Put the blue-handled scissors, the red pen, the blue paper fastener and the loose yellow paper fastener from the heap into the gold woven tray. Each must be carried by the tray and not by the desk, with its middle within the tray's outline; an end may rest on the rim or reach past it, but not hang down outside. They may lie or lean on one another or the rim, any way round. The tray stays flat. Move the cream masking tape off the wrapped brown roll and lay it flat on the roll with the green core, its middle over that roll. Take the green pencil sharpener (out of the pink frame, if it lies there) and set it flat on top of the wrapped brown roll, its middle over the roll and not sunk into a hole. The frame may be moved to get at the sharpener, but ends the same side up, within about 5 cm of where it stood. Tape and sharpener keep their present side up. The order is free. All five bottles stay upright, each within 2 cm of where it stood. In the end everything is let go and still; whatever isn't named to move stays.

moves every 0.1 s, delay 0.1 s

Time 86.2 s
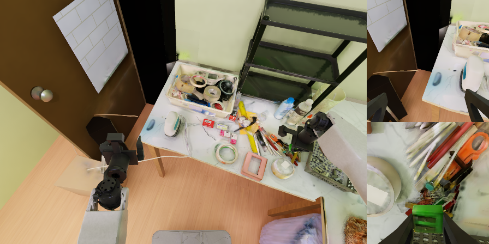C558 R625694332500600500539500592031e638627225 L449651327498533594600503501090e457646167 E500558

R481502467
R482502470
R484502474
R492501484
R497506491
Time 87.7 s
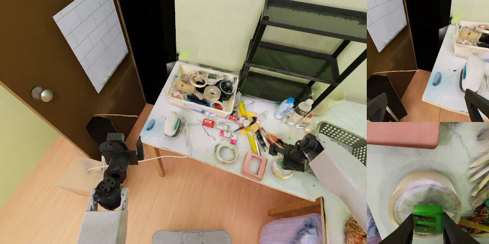C558 R613701314500600500539500592031e636630210 L450651327498533594600503501090e457646167 E500558

hold
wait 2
R501501500500500500514
R501501500500500500511
R500501499500500500510
hold
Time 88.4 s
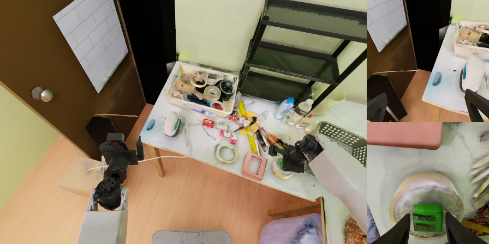C558 R613701314500600500539499592040e637629210 L450651327498533594600503501090e457646167 E500558

R499487499
R499473500
R489473499501501502500e503498495
R480480498503501504500e496504492
R468493493503501506500
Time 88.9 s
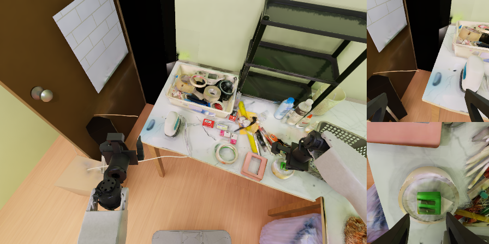C558 R613693315499600502540498592040e638628209 L450651327498533594600503501090e457646167 E500558

R460503486501501507500
R460506487501502507500
R463504490502502507500
R463503492503502507500
R465504491502501506500e473518484
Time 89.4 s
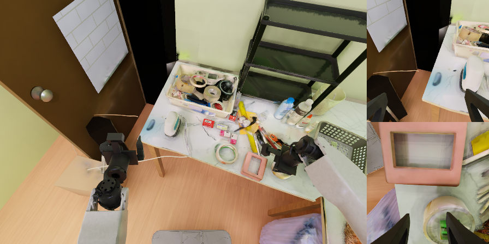C558 R596693311489599507542498591040e632633204 L450651327498533594600503501090e457646167 E500558

R469503491502501505500e472518485
R479502495501501504500
R483503496501501504500
R489504498
R488504498501501502500e480511492
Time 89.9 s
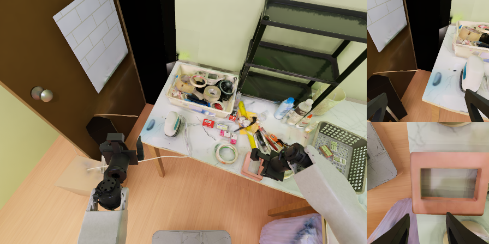C558 R584694308483598509543499590040e622639198 L450651327498533594600503501090e457646167 E500558

R487505497501501503500e478512491
R485505495500500504500
R489504496
R493502498501500501500e486506495
R493502499e482508494
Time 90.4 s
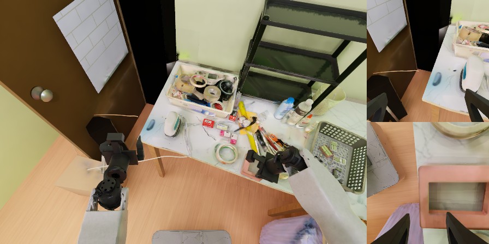C558 R580696307480597510544499590040e616642196 L450651327498533594600503501090e457646167 E500558

R490503497500501502500
R491502497
R496500499
hold
hold
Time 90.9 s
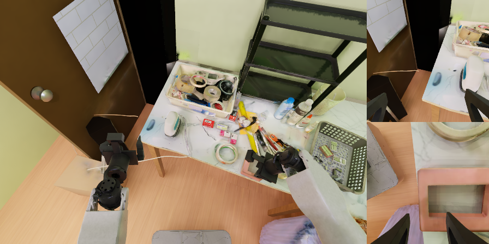C558 R579697307479597512545499589040e611644194 L450651327498533594600503501090e457646167 E500558

hold
R496507498500499501495
R494513496500498501495
R494516496
R494512495e486505494
R497509498e486505496
R496509499
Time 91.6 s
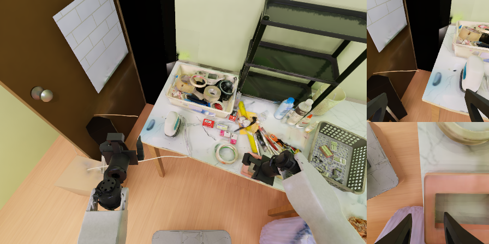C558 R575702305478597511542499591035e608645193 L450651327498533594600503501090e457646167 E500558

R500509500
R501508501
R500508501
R500508501
R500506501e491503499
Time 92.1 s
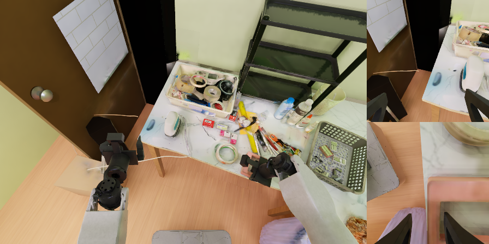C558 R575705305478597511543500590035e606646193 L450651327498533594600503501090e457646167 E500558

R500503500e492503498
R498501500
hold
hold
R501500500500500500465
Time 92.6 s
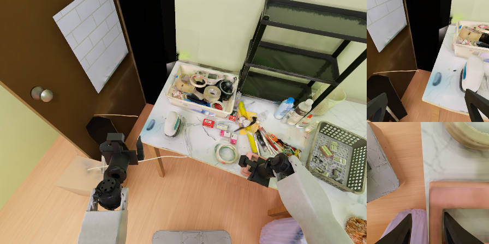C558 R574706305477597511543500590035e603647193 L450651327498533594600503501090e457646167 E500558

R501500500500500500465
R501500500500500500480
R500500500500500500488
R500500500500500500488
R500500500500500500488
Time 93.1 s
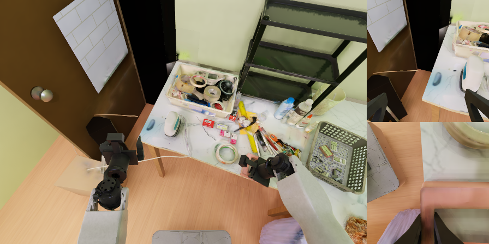C558 R574706305477597511543500590013e604647193 L450651327498533594600503501090e457646167 E500558

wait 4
R500487500
R500473500
R504465503
R508465506
R516473511
R522478517
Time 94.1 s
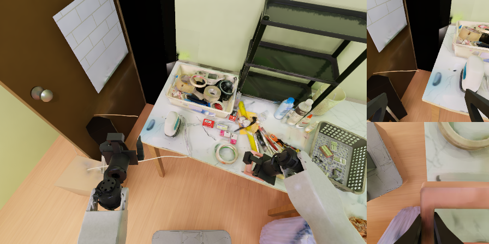C558 R576695305476597509542501591013e608646194 L450651327498533594600503501090e457646167 E500558

R527483521
R528487520
R528491520
R529494520e523490518
R529496521e525488519
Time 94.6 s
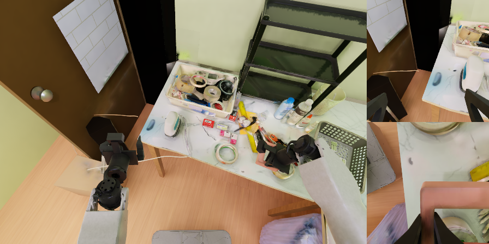C558 R588688314477597510543501590013e615643201 L449651327498533594600503501090e457646167 E500558

R534497522
R531498522
R528499522
R528500521e519488518
R528500521e521486519
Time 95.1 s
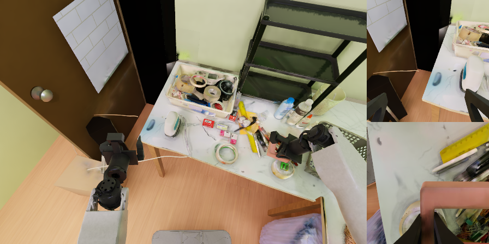C558 R602688323477597510543501590013e622640210 L449651327498533594600503501090e457646167 E500558

R536499522
R533500522
R528503522
R527504521e511490520
R528504521e512489520
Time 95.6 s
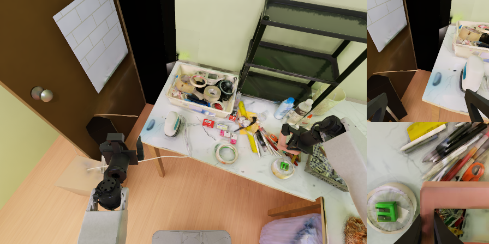C558 R618690333477597511543500590013e629635220 L449651327498533594600503501090e457646167 E500558

R532502521
R531502522
R529503523
R526510521
R522516517
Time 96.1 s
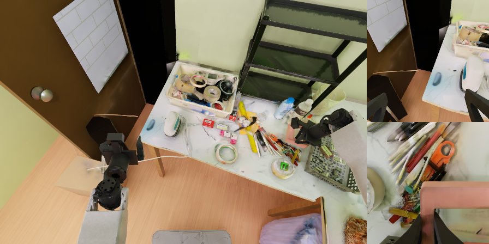C558 R633693343478597511543500590013e631632229 L449651327498533594600503501090e457646167 E500558

R515518512
R506517507
R499516504
R497515502
R498513501
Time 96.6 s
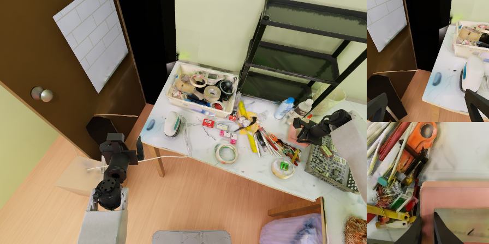C558 R638700345478597511543500590013e629631234 L449651327498533594600503501090e457646167 E500558

R499510501e500499502
R499507502
R499506502
R501506502
R500507502
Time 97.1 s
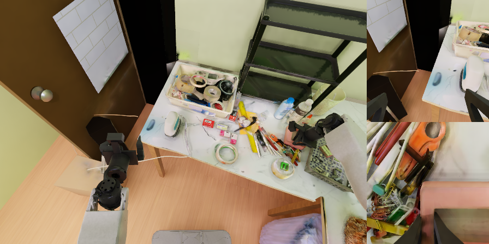C558 R636706345477597510542501591013e628632235 L449651327498533594600503501090e457646167 E500558

R500504502
R500502501
R499502501
R499502500
R499502500
R499502500
R499501500
R499502500
R499502500
R499502500
R499502500
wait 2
R499501500500501500514
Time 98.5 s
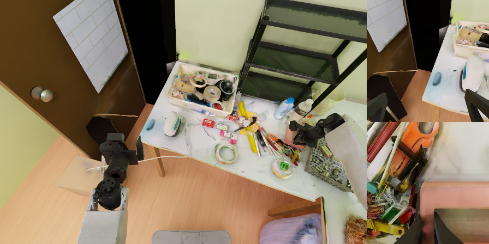C558 R638706346477597511543500590013e628632236 L449651327498533594600503501090e457646167 E500558

R500500500500501500510
R499500500500500500509
hold
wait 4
R500486500
R501472500
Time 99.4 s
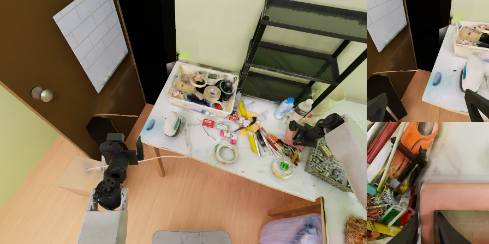C558 R636706346477597510543500590022e628632236 L449651327498533594600503501090e457646167 E500558

R492470506502504502500
R490474511503509503500
R479487513503512504500
R471496515503514506500
R463503515504515507500
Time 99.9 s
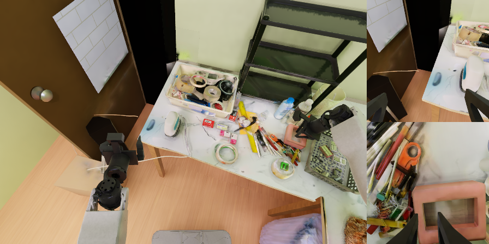C558 R634694351476595518556498583022e627633235 L450651327498533594600503501090e457646167 E500558

R462504515504515507500
R464504515504515507500
R467502517505515506500
R468501517505515506500
R465502516505515506500
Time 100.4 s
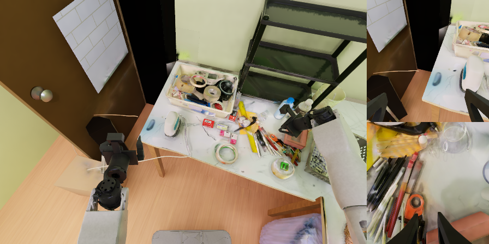C558 R618695360474591532576498565022e613641236 L449651327498533594600503501090e457646167 E500558

R464507515505515505500
R466509513505513505500
R471509510504510505500
R481511506503506503500
R487513505502504502500
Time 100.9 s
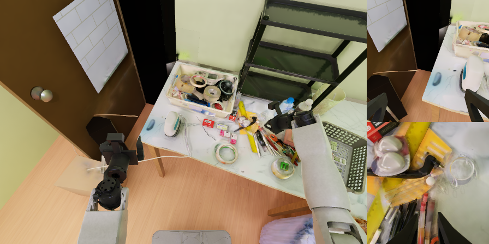C558 R604698367477586545589499546022e595648236 L449651327498533594600503501090e457646167 E500558

R495512504501503501500e480504504
R496511503e481503505
R493508503501502501500
R491505505
R493505504501501501500
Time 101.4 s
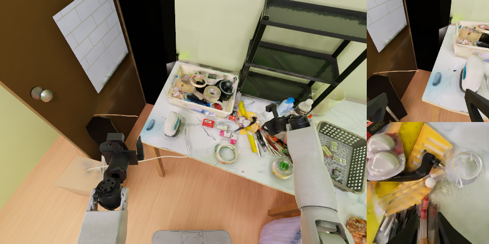C558 R603703368479585548591499541022e587649237 L449651327498533594600503501089e457646167 E500558

R496506504
R496506504501502501500
R497503503
R496500502
R498499501
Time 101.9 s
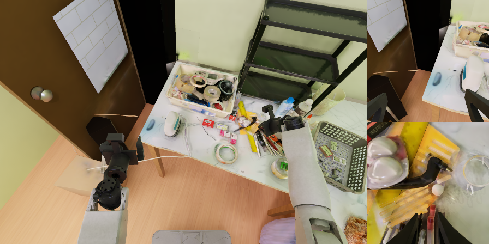C558 R601706369480585549592500539022e584649238 L449651327498533594600503501089e457646167 E500558

hold
hold
R503501501500499500495
R505502501501499500495
R506504501
R507503501
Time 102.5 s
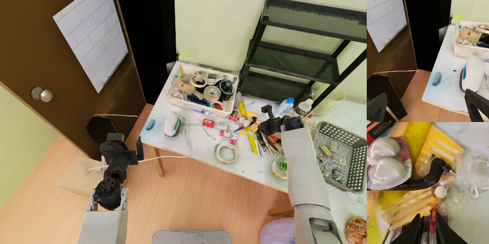C558 R600707369478585549592500540017e584649238 L449651327498533594600503501089e457646167 E500558

R505502501
R503499501
R501498502
R501498501
R501499501
R502499501
hold
R501498501
R501499501
hold
R501499501
R501499501
R501499501
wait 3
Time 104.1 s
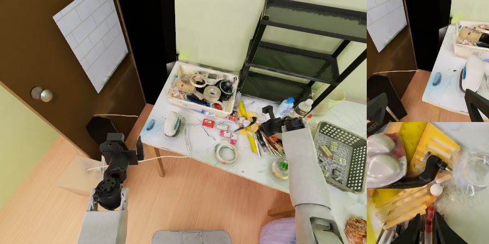C558 R602708369478584549592500540017e585649239 L449651327498533594600503501089e457646167 E500558

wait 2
R502501500499500499500
R504503500
R503505501
R501507500
R499508500
R498506499
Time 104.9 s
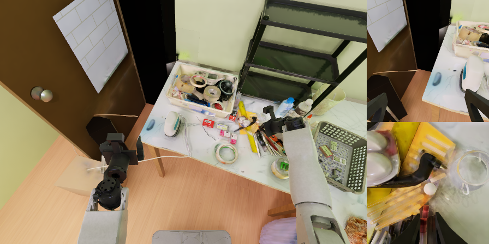C558 R603709370479585549592500540017e585649240 L449651327498533594600503501089e457646167 E500558

R498503499
R498503498
R499502499
R499502499
R499503498
R498503498
R498503498
R499503498
R499503498
R499503498
R499502499
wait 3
R500500500500500499484
R500500500500500499484
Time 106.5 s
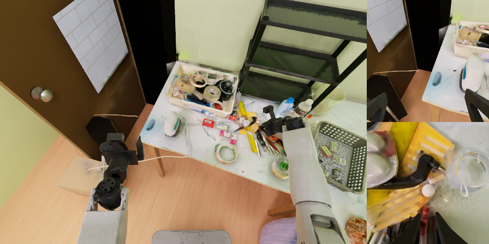C558 R604709370479585549592499540006e585649240 L449651327498533594600503501089e457646167 E500558

R501500500500500500494
hold
hold
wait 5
R499496500
R499491500
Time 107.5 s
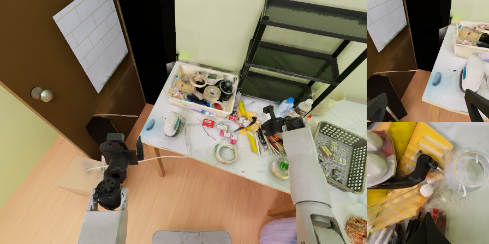C558 R604709370480585549592499540000e585649240 L449651327498533594600503501089e457646167 E500558

R500492500
R501495500
hold
hold
hold
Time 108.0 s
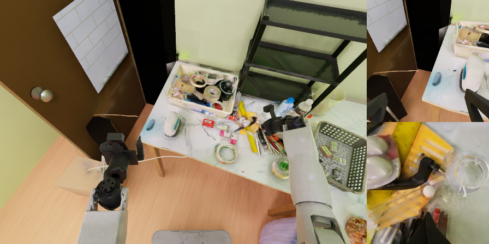C558 R603708370479585549592499540000e585649240 L449651327498533594600503501089e457646167 E500558

hold
R502499503500504500516
R503500506500507500516
R503499508500509500514
R498500508500508500500
R496498507501504500500
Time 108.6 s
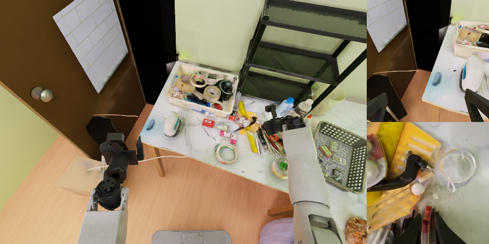C558 R606708371485585550595498531015e583649241 L449651327498533594600503501089e457646167 E500558

R497499504
hold
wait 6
R502499501
R505499502
R504501503
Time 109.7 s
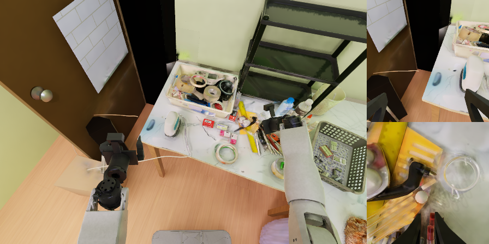C558 R604708372485585551596499529015e580649242 L449651327498533594600503501089e457646167 E500558

R503504502
R501506502
R500507501e492499505
R500506501e491500505
R498503501
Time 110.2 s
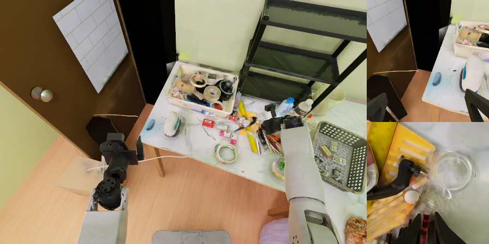C558 R607710373486585551596499528016e580648243 L449651327498533594600503501089e457646167 E500558

R496502500
R497501499
R498501499
R498501499
R498501500
hold
hold
R498501499
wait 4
R499500501500500501485
R499500501500500501485
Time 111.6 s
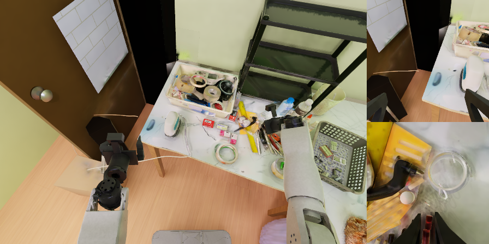C558 R607710373486585551596499528012e579648244 L449651327498533594600503501089e457646167 E500558

R501500500500500500493
R501501499500500500493
R502501499500500500493
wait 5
R501486499
R502472497
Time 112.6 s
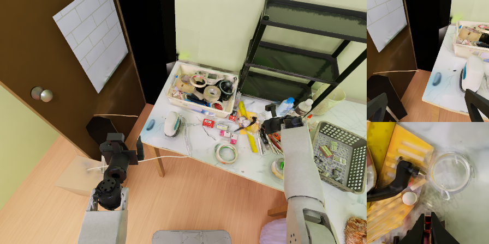C558 R607710373485585551596499528008e579648244 L449651327498533594600503501089e457646167 E500558

R507466491500502499493
R515470484
R517477476500503499493
R519480473500503500493e500506479
R519481473499503500493e497505481
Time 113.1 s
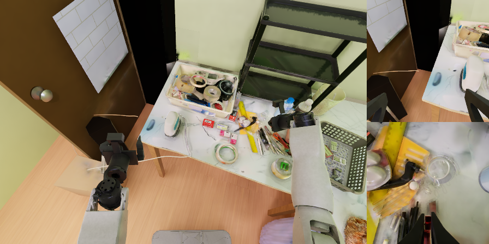C558 R610696367487584552596499527008e582650237 L449651327498533594600503501089e456646167 E500558

R517479476500503500493
R514478477500503500493
R515478477
R519486473500503500493e497504484
R526490471500504499493e492504485
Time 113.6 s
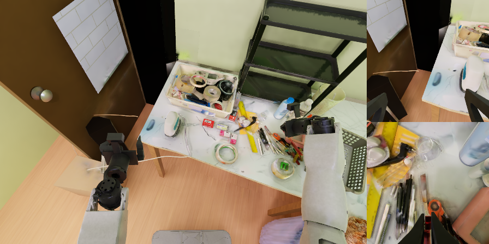C558 R618686356488585552597500523008e583652228 L449651327498533594600503501089e456646167 E500558

R524496471500505499493
R513501472500503501493
R517502471
R521500470500503500493e490503487
R524500470500504500493e487503491
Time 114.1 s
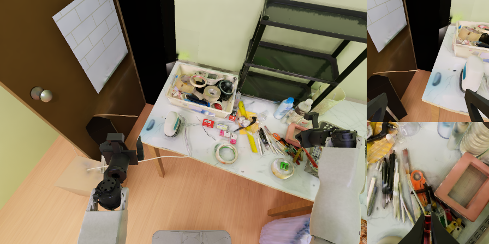C558 R630684341492585552599499516008e581653220 L449651327498533594600503501089e456646167 E500558

R522499473500505500493
R515500476500503501493
R520500473500503500493e493501491
R525500471500504500493e492501493
R524500473500504500493
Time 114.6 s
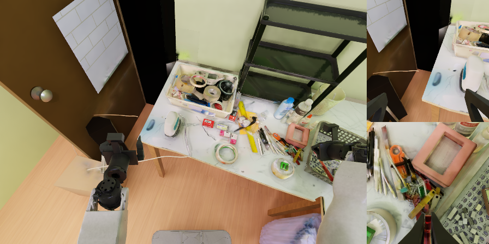C558 R646684326498585553600498507008e579654214 L449651327498533594600503501089e456646167 E500558

R521500474500503501493
R522500474500503500493e498500493
R524499473500503500493e496501496
R527498474500504499493
R522499477501504500493
